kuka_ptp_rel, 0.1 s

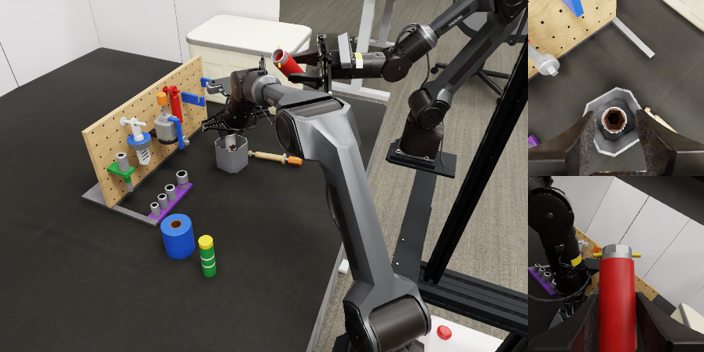R joints 21 65 -14 -6 -44 -29, 303 -183 261, 91 41 -3, 36 -77 53, 38. L joints -42 135 -114 1 40 -1, 432 -110 103, 40 -38 -83, -69 -73 0, 42. Camera 50 620 639, 29 -71 -64, -93 -38 1

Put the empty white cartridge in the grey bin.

R: GRIP(0.0)
L: PTP_REL {A1 0.06, A2 -1.08, A3 0.55, A4 0.16, A5 0.75, A6 -0.35}
L: GRIP(42.0)
